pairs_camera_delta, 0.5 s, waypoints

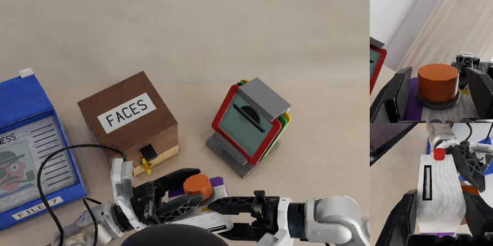R 51 145 688, -90 6 43, -30 -81 -51, 44. L 16 96 696, 88 -42 -20, 5 52 -86, 57. Camera 859, 1 -45 -89

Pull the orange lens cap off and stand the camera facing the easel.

R: rotation rx=+0.0 ry=-0.1 rz=+0.1 grip=-44 | L: position x=+1 y=+1 z=+1 rotation rx=-0.6 ry=-0.4 rz=+0.7 grip=-42
